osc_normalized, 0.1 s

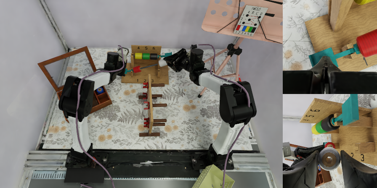R 510 -101 169, 78 53 -33, -5 -47 -88, 37. L 517 151 76, 76 -31 -57, -37 -93 1, 0. Camera -125 44 896, 50 0 -87, 1 -100 1

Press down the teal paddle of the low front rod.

[0.000, 0.000, 0.000, 0.000, 0.000, 0.000, 0.50, 0.000, -0.001, 0.006, 0.001, -0.004, -0.003, 1.00]
